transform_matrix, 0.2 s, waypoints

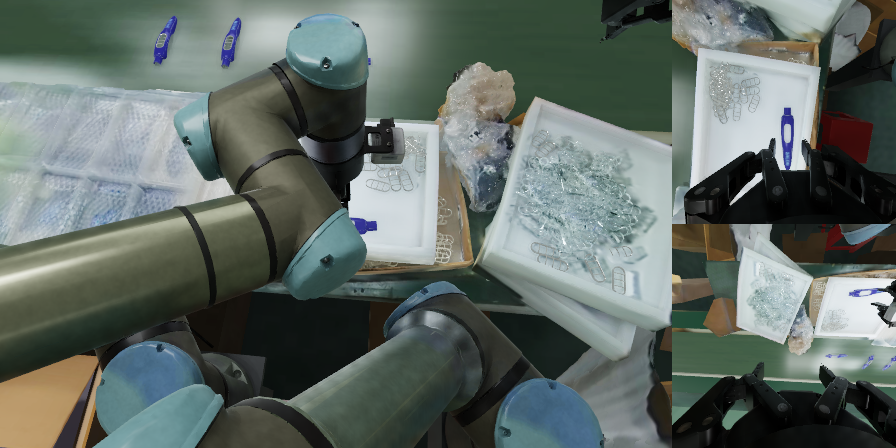R 371 -286 441, 48 -2 -88, 0 100 -2, 88. L 307 34 157, 1 0 -100, -99 -13 -1, 44. Camera -10 -23 761, 42 9 -90, 10 -99 -5
right matrix: -0.875 0.002 0.483 0.371 -0.010 1.000 -0.022 -0.286 -0.483 -0.025 -0.875 0.441; gripper: 0.088
left matrix: 0.125 -0.992 0.006 0.307 -0.992 -0.125 0.000 0.034 0.001 -0.006 -1.000 0.157; gripper: 0.044

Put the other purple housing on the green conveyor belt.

left matrix: 0.127 -0.992 0.006 0.307 -0.992 -0.127 0.000 0.032 0.001 -0.006 -1.000 0.143
